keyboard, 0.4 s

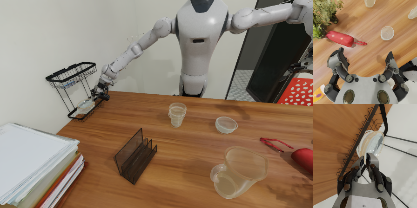R -473 484 741, -58 73 -37, -64 -69 -35, 7. L 578 263 458, -45 79 -42, -68 0 73, 113. Camera 565, -2 58 81, 100 4 0

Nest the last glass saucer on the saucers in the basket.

R> a1 f8 w1 x7
